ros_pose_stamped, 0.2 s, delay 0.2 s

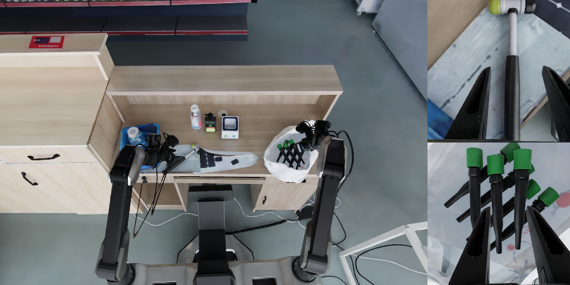R 535 -439 117, 50 20 -84, 36 -93 0, 31. L 522 167 97, 47 -53 -71, -76 -65 -1, 46. Camera -114 -12 1153, 55 0 -83, -3 -100 -2
right_pose: {position: {x: 0.5349, y: -0.4395, z: 0.1166}, orientation: {x: -0.944, y: -0.178, z: -0.274, w: 0.052}}
right_gripper: {position: 0.0311}
left_pose: {position: {x: 0.5222, y: 0.1675, z: 0.0968}, orientation: {x: 0.839, y: -0.386, z: 0.350, w: 0.156}}
left_gripper: {position: 0.0465}

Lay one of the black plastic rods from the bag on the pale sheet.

right_pose: {position: {x: 0.5388, y: -0.4294, z: 0.0673}, orientation: {x: -0.948, y: -0.184, z: -0.256, w: 0.050}}
right_gripper: {position: 0.0297}
left_gripper: {position: 0.0466}
